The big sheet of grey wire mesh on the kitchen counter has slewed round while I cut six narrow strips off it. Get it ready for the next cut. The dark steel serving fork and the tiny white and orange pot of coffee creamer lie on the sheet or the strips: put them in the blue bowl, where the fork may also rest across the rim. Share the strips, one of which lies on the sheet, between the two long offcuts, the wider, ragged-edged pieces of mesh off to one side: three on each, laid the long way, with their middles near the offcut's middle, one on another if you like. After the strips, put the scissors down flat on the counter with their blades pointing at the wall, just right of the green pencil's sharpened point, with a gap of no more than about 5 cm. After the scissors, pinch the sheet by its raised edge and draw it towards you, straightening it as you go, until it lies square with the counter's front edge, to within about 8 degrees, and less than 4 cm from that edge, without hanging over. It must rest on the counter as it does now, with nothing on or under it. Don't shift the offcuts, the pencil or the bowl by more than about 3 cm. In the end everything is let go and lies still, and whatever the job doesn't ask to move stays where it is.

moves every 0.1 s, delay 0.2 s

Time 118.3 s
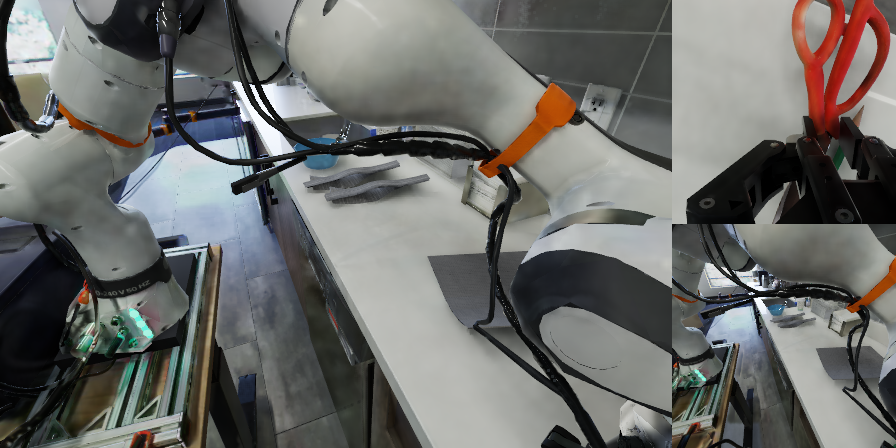C533 R555611268500600504438497578024e468502337

R511518491496503499490
R511516491496503499490
R510515491496503499490
R510513491495503499490
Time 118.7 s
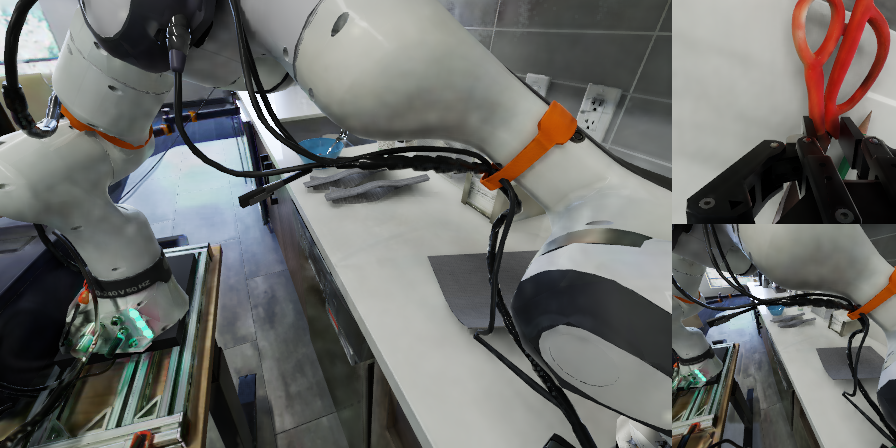C533 R555615268499600504438496579024e469504336

R510512491495503499490
R510511492496503500490
R509510493496503500490
R509510493496503500490
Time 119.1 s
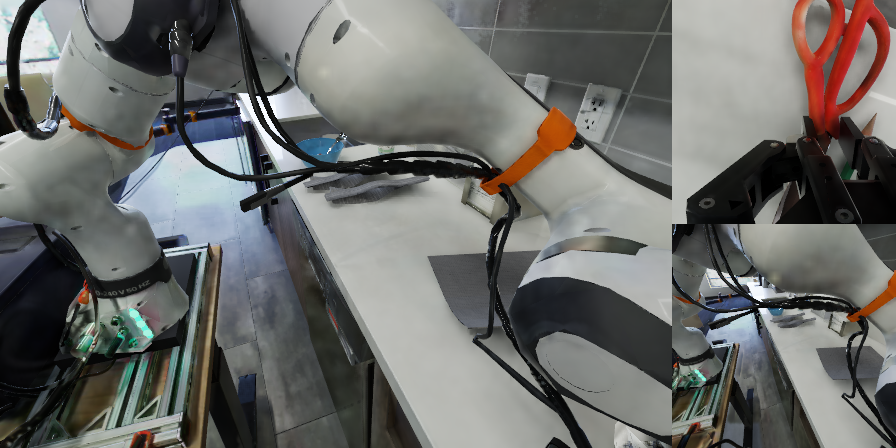C533 R555616268500600504438497579024e469505336

R508509493496502500490
R506507495497501500490
R503504497
R501500498
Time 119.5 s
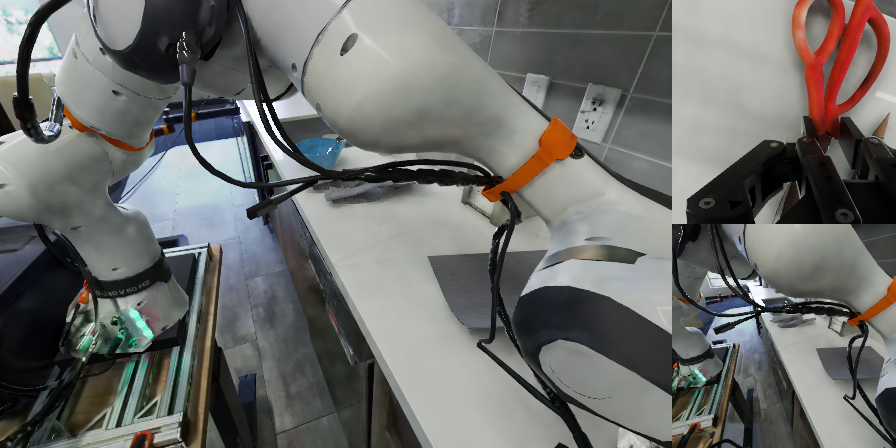C533 R557618267500600502440499580024e470506336

R499498499
R498498499
R498499499
R497499500
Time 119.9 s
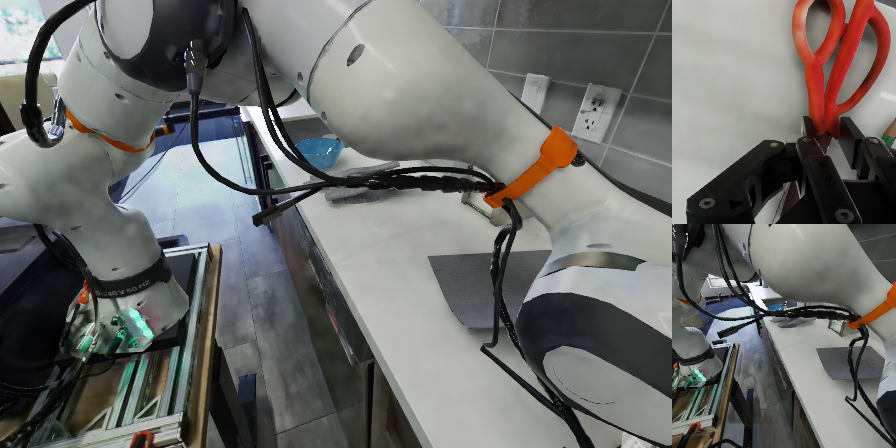C533 R558618266501600501440500580024e471508336

R498499500
R498499500
R498499501
R498499501
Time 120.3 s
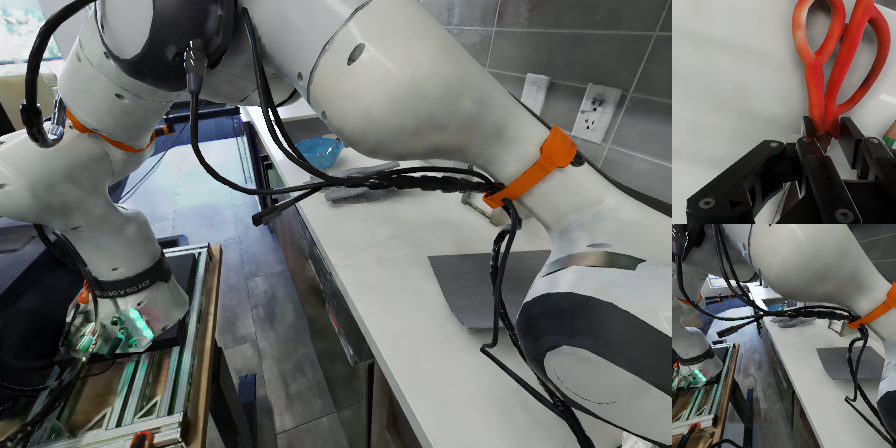C533 R558618266500600500440500580024e471508336

R499499501
R499499501500500500514
R499499501500500500514
R499499501500500500514
R499499501500500500507
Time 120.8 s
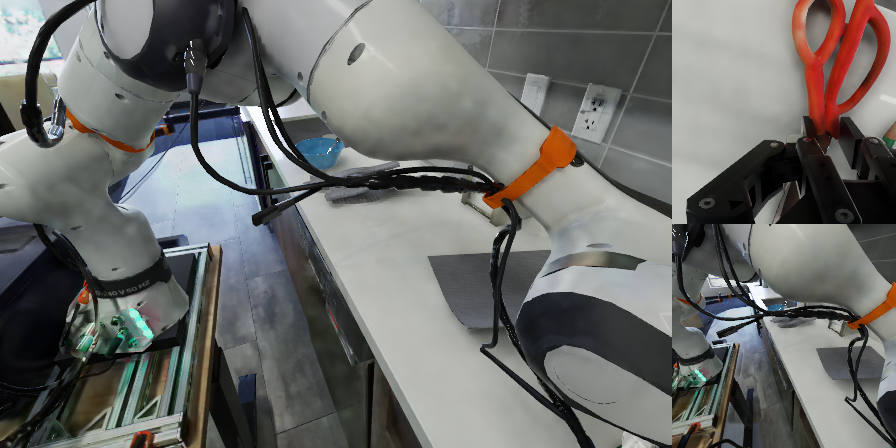C533 R558618266500600500440500580027e471508336

R499488501
R499478501
R499465506
R497456512
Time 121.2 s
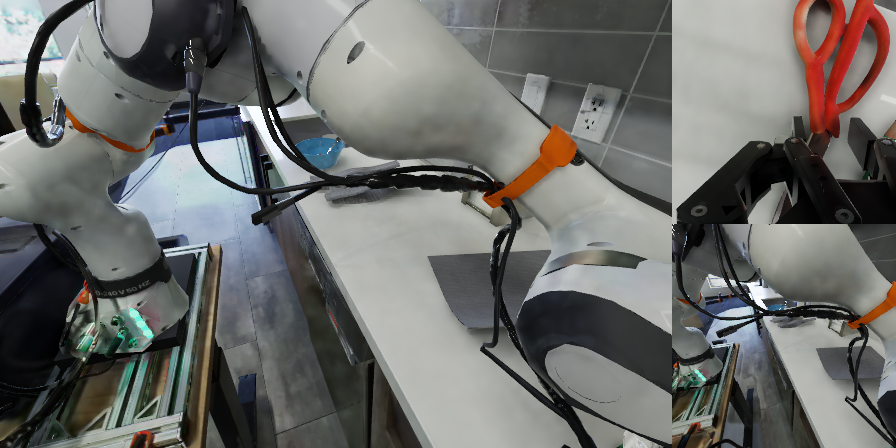C533 R558617265501600500440501580038e470507336

R495460523507504503500
R494468532512509505500
R494480547519514508500
R499489559523518509500
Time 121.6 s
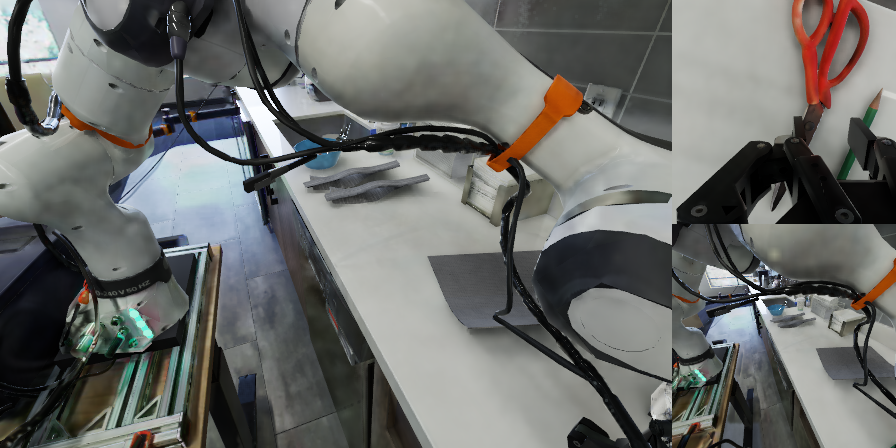C533 R559606268501600501442500581038e468503337

R505495574528521509500
R509497581531524509500
R510498583533525509500
R511498582534526509500
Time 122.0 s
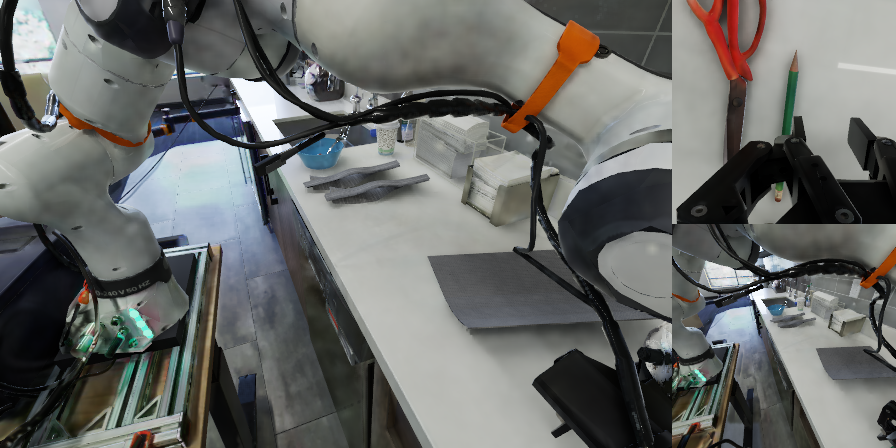C533 R557601286493597522459477588038e467501337

R510499575531524508500
R510499568529521507500
R507499554523516506500
R504499542518513504500
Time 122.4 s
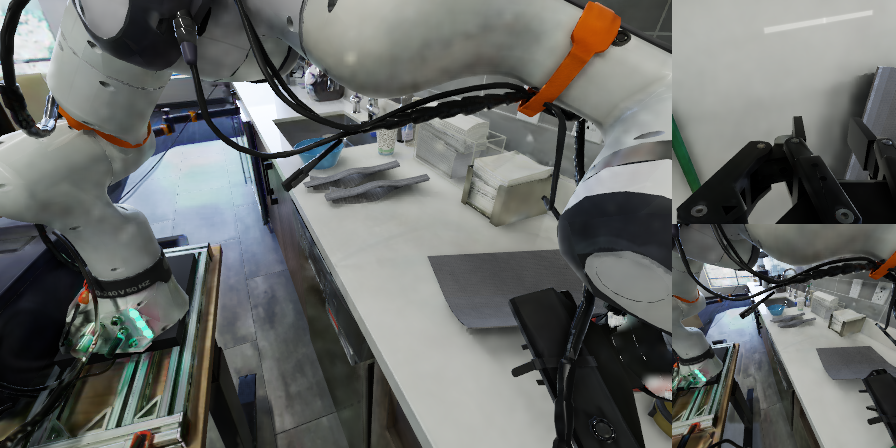C533 R559601310494586551485449584038e468502336

R503498526513508502500
R501497515509505501500
R501495509507503500500
R501494506506502499500
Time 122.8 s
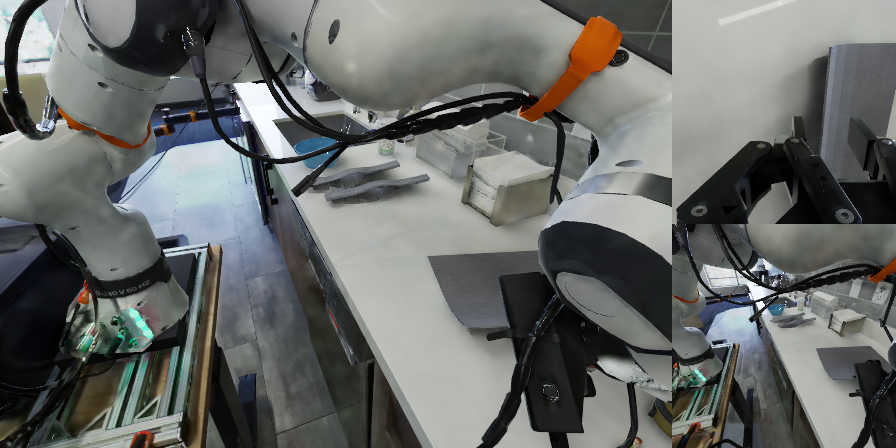C533 R560602321497578563497437578038e468503336

R501495506506502499500
R501495506506502499500
R500496505505501499500
R500498503
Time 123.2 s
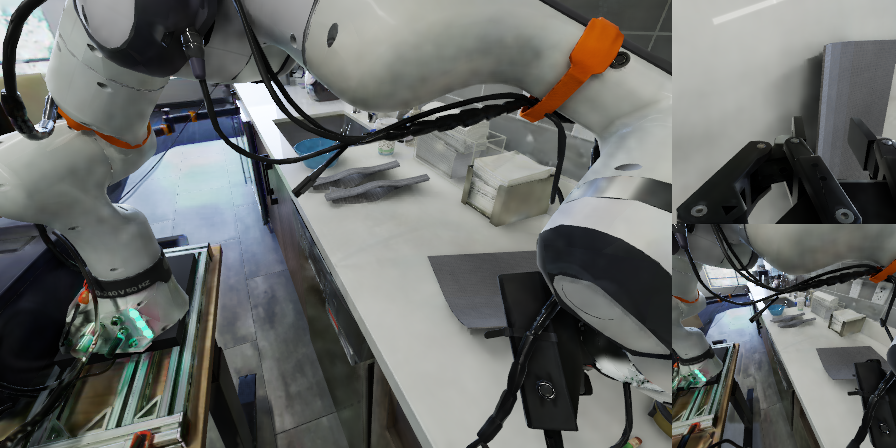C533 R560601322498576565498435576038e468503336

R500499502
hold
hold
hold
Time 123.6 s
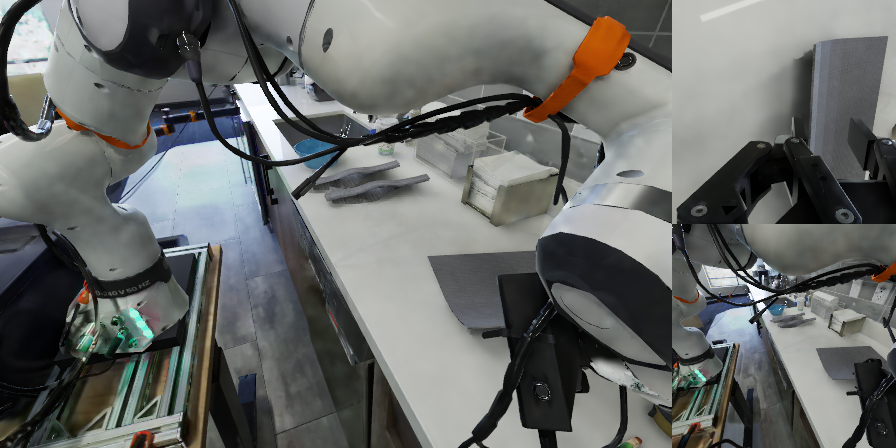C533 R560600323499574567499433574038e468503335

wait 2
R500509506
R501517513
R501523518
R502528519
R503527517
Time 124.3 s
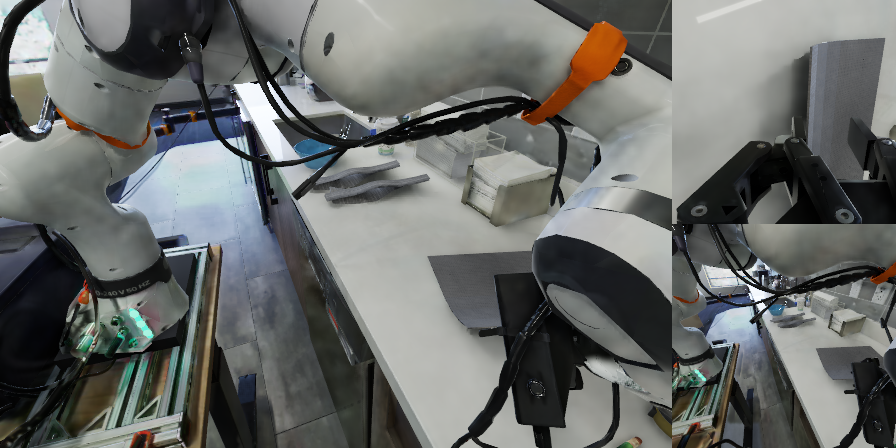C533 R560602325498573569499431573038e468503335

R504524514497500499500
R504519510497500499500
R504516507497500498500
R504513504497500498500
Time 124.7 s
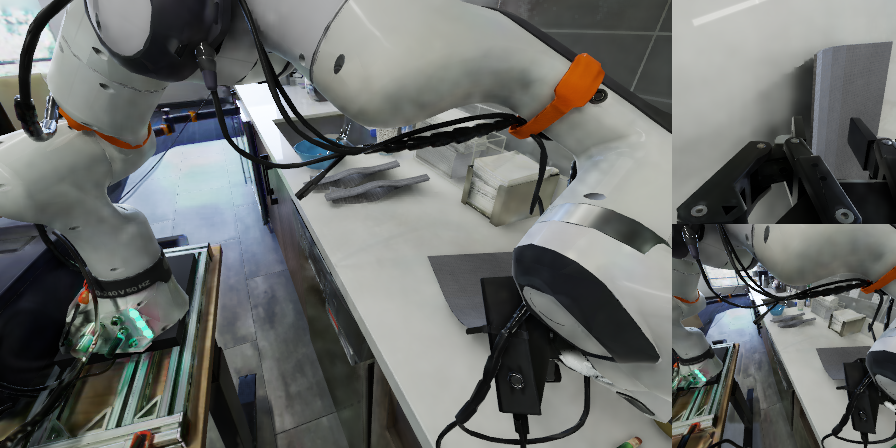C533 R559608331497572569499431572038e469504337

R504512503497500498500
R504511502497500498500
R505511501497500498500
R505509500498500498500
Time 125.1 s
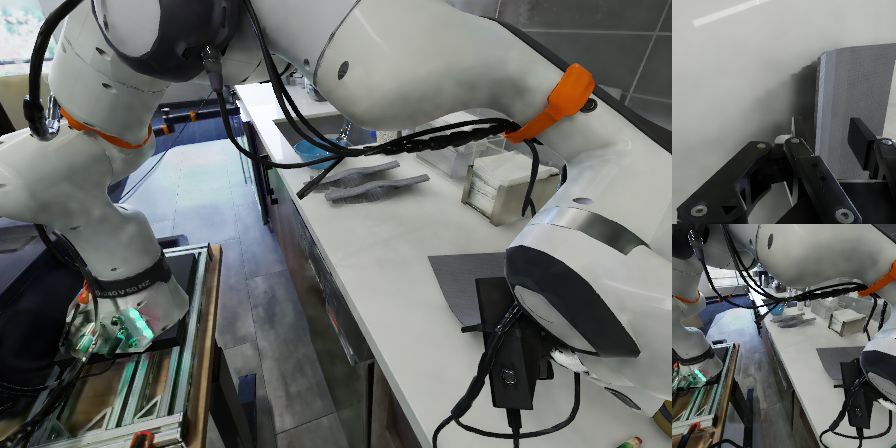C533 R559610333497573569499431573038e469504338

R505508499498500498500
R505507499498500498500
R505507498497500498500
R505507498497500498500
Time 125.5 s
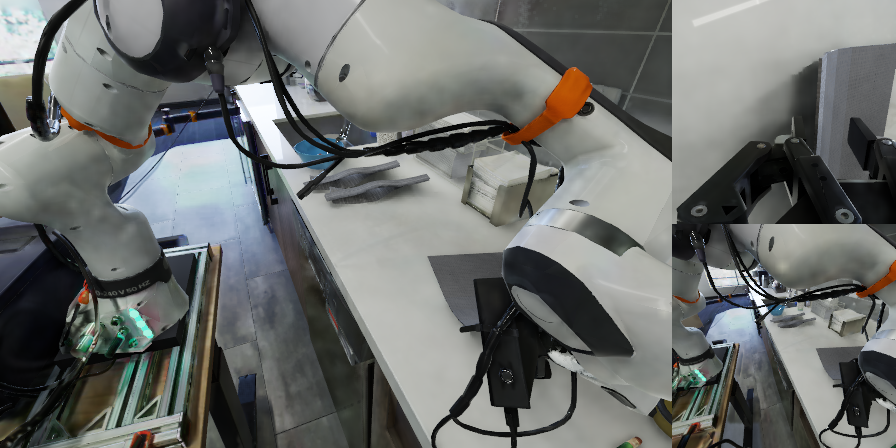C533 R559611334497573569499431573038e469504338

R504506499
R502504500
R501502499
hold
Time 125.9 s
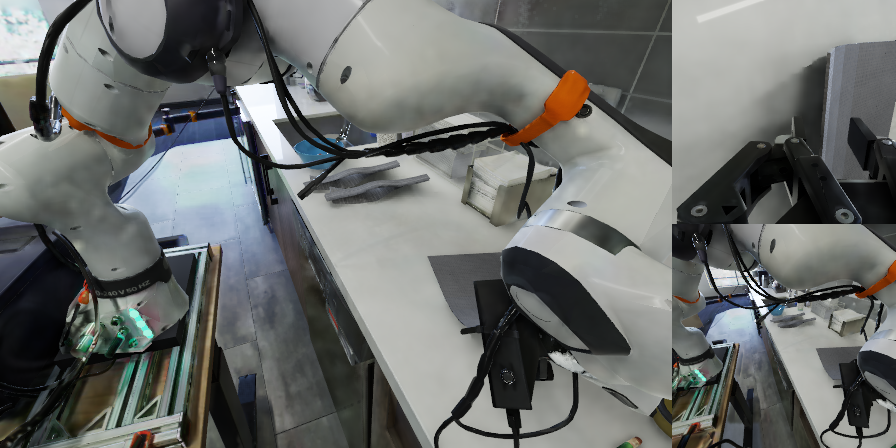C533 R560612334498574567498433574038e470504339

hold
hold
hold
hold
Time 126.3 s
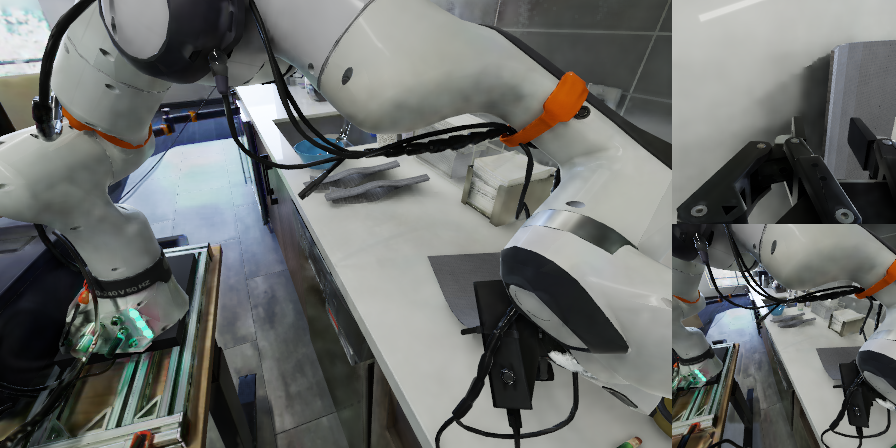C533 R561613334498574567498433574038e470504339

hold
hold
R500500501500500500461
R500499501500500500461
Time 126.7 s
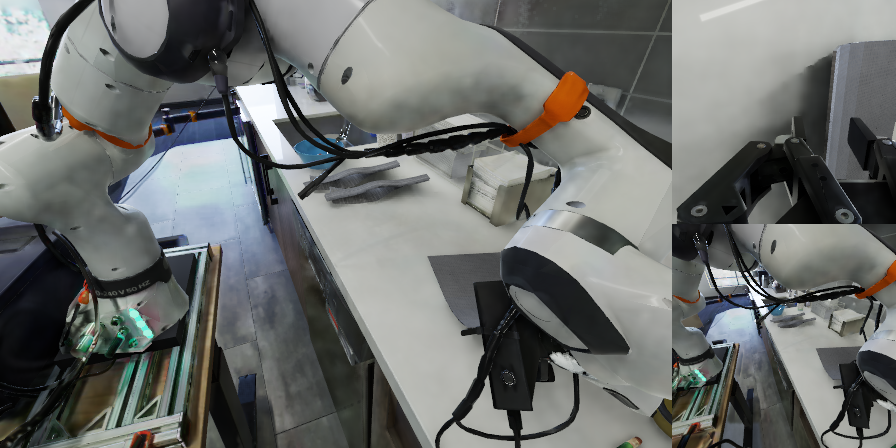C533 R561613333499574567498433574038e470504339

R499500500500500500465
R499500500500500500474
R499500500501500500484
R499500500501500500493
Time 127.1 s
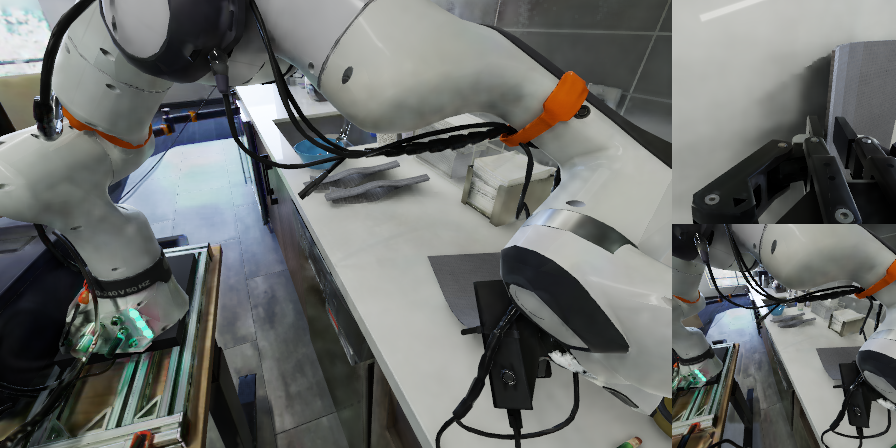C533 R561613333498575567498433574012e470504339

hold
hold
hold
R491496494500497501497
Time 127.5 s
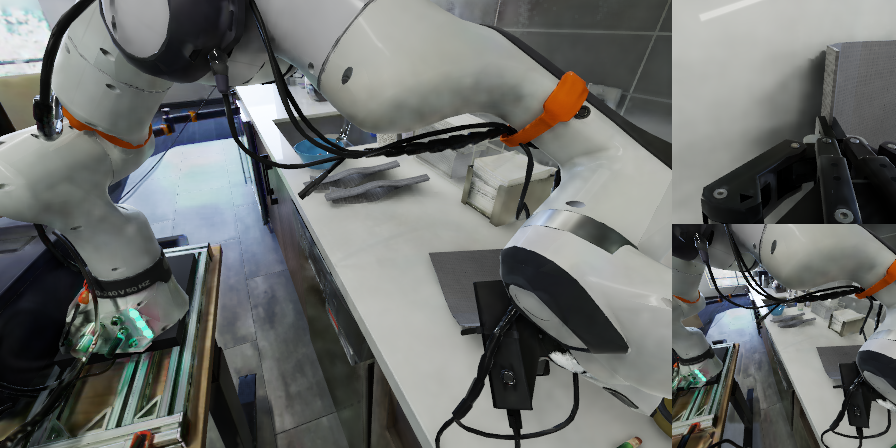C533 R561613333499574567498433574003e470504339

R482492487500494501497
R470492478500489501497
R461492471500485501497
R458493469500484501497
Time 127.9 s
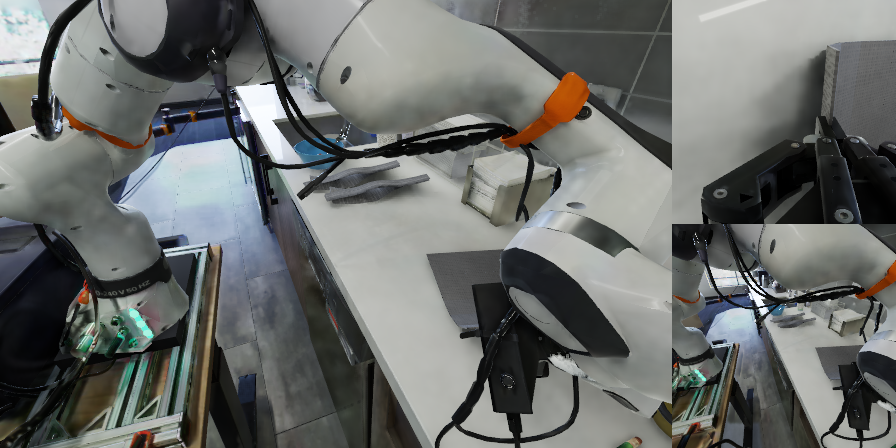C533 R559613332497574567496433574003e470504339

R459493470500485501497
R465494474499487501497
R470494479499488501497
R475494484499490501497
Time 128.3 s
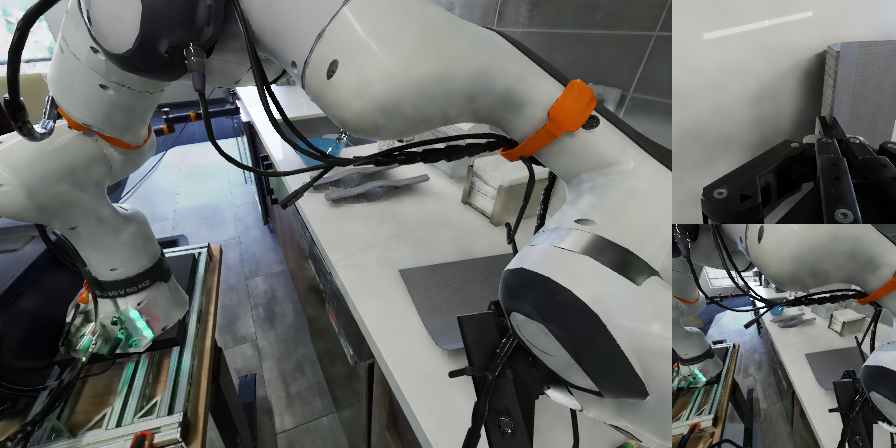C533 R548612324489574567486432572003e468504336

R478494486499491501497
R481494488499492501497
R483493489499493502497
R485493491499494502497
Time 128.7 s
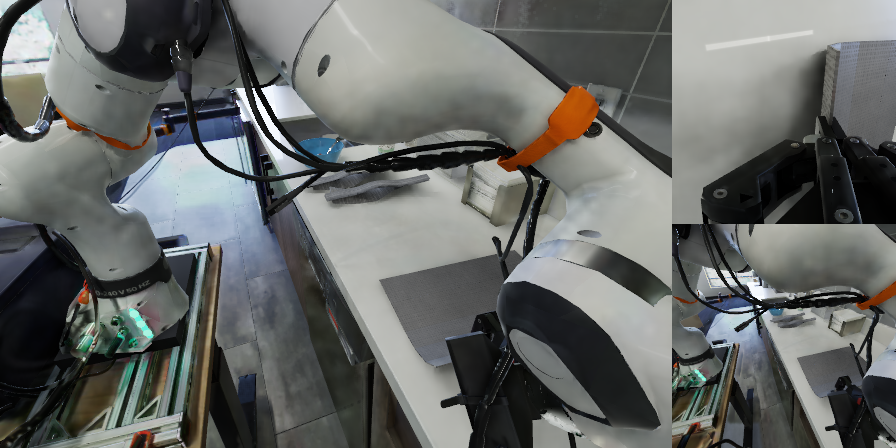C533 R542612319484574566480432571003e468504334

R487493491499495502497
R488493492499495501497
R489493492499496501497
R491493493499496501497
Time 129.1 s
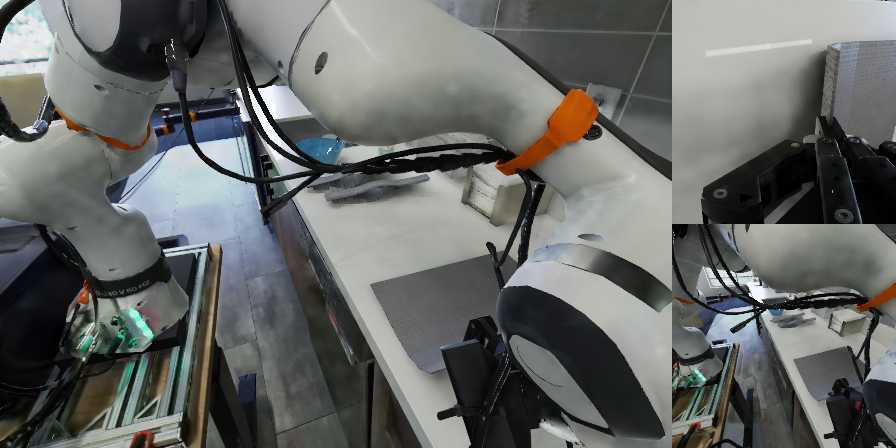C533 R540612317481574565477432570003e468503334

R492493494499497502497
R493494495498497502497
R493494496498497502497
R494494496498497502497
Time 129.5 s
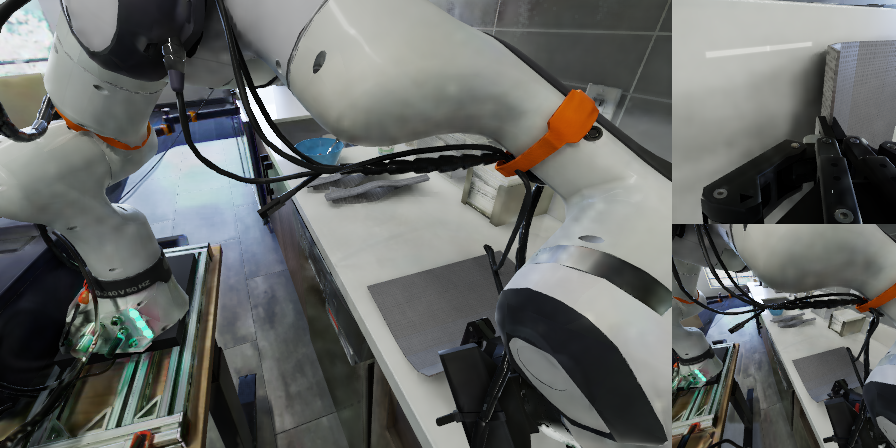C533 R539612316481574565476432570003e467503333

R495494497
R497495499
R499498500
hold
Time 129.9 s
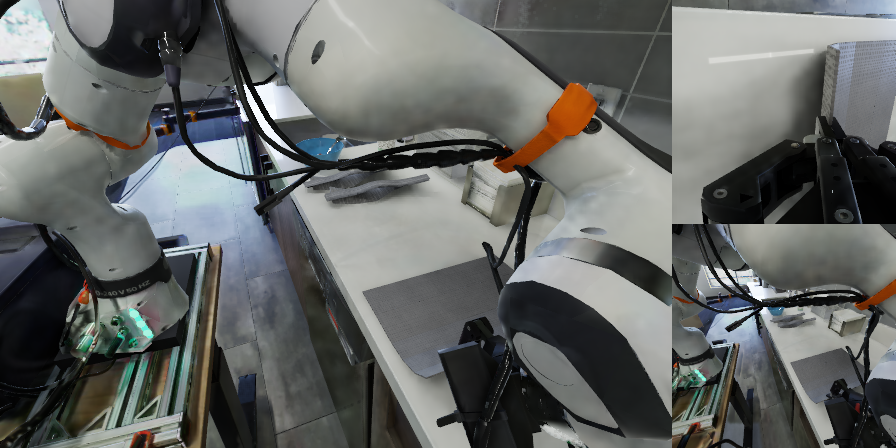C533 R537611315478574563475433570003e467503333

hold
hold
hold
hold
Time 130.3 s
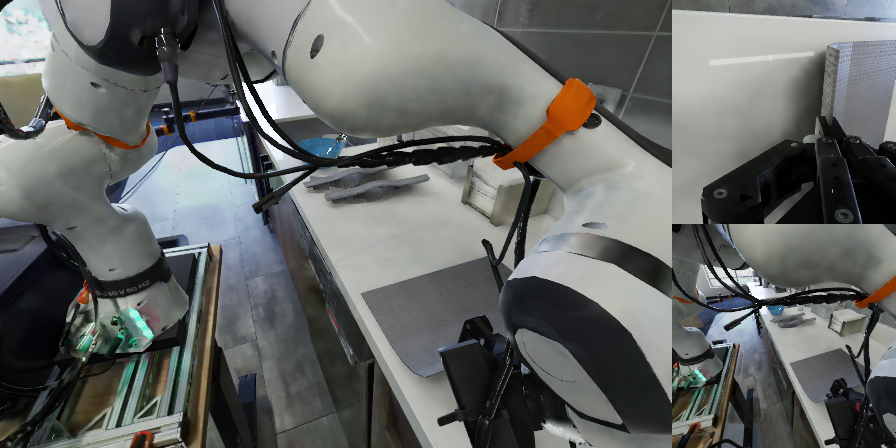C533 R537611315477575563475433570003e467502333

hold
R501501500500501500540
R501501500500501500540
R501501500500501500538
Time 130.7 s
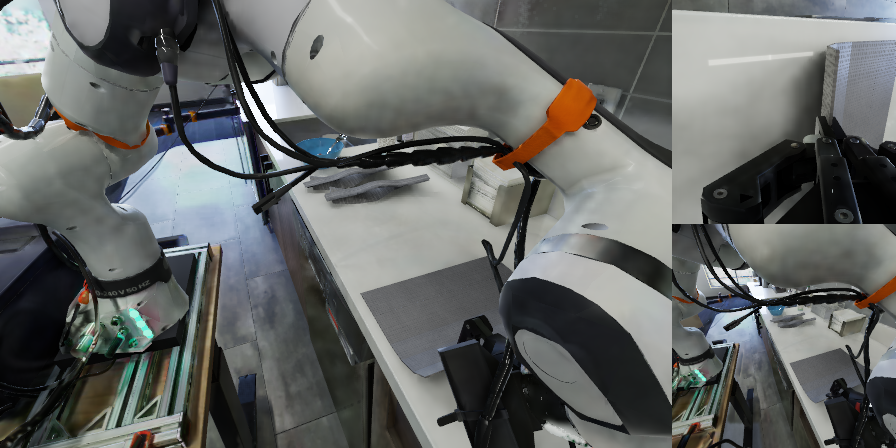C533 R537611315477574563475433570004e467502333

R501501500500501500530
R501501500500501500521
R501501500500501500512
R504492493
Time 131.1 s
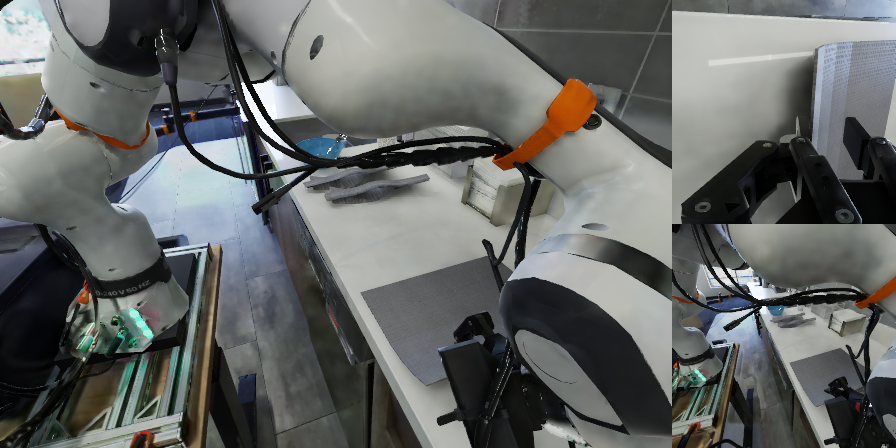C533 R537611315477574563475433570036e467502333

R506484486
R510468475497500498500
R513456467493500497500
R512453468481499494500
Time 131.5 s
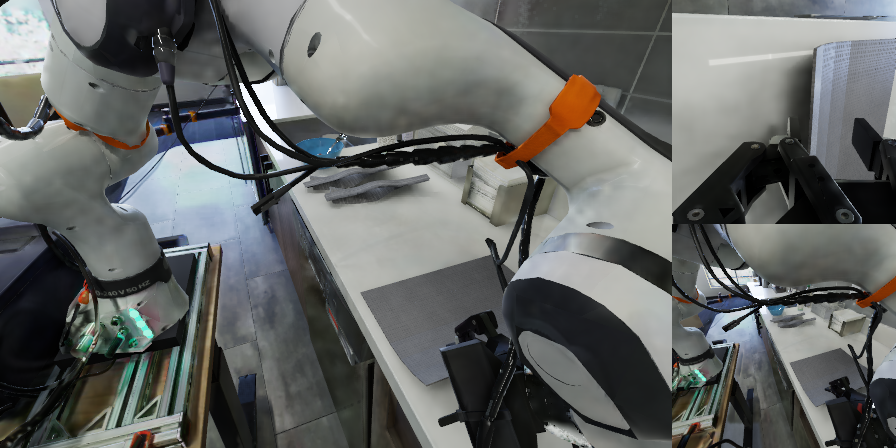C533 R537609314478574563476433570044e466502333

R510453473470499491500
R508454482462499488500
R505454491459499486500
R498459499463499487500
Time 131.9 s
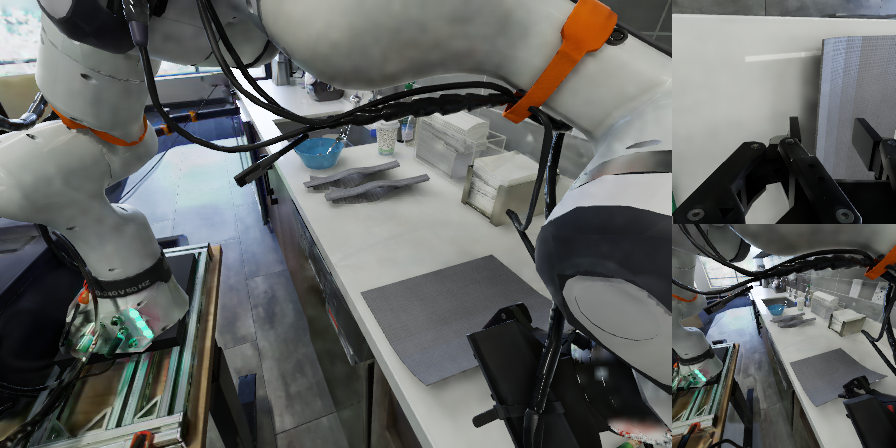C533 R543597302484586548472449582044e462496335

R492465501468500488500
R488476500477500490500
R487485499484500492500
R487493498491500495500
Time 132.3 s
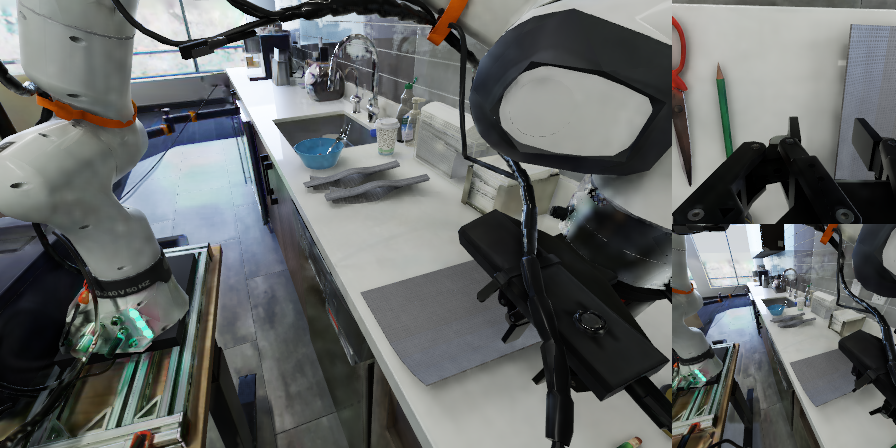C533 R547586299493599514468484593044e453482348

R489497498495500497500
R492499499497500498500
R495499499
R496498500
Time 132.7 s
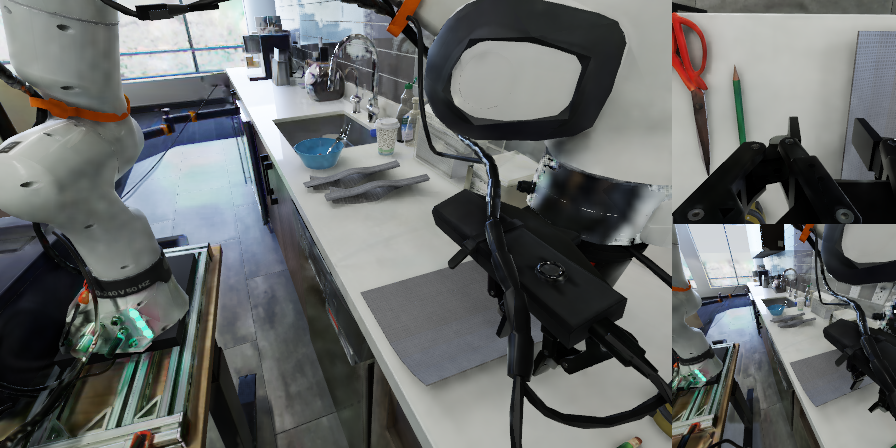C533 R545582299499600502468498595044e446476351

R497497501
R497497501
R498497501
R498498501
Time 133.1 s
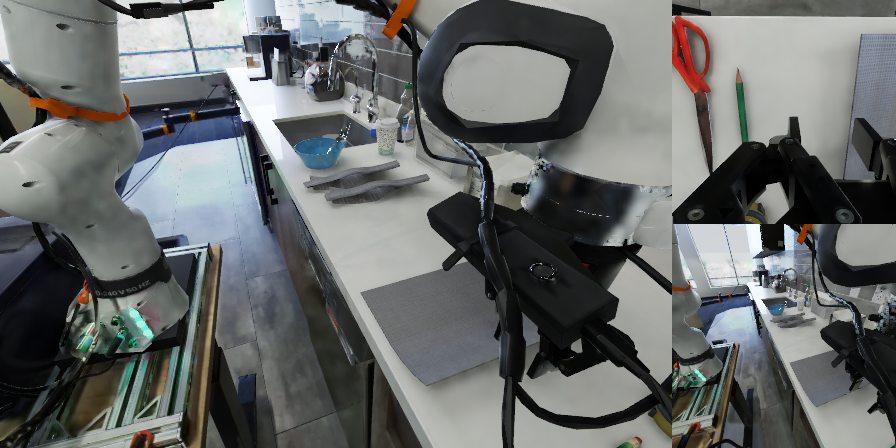C533 R544582298499600500468499595044e445475351

hold
hold
hold
R501501499
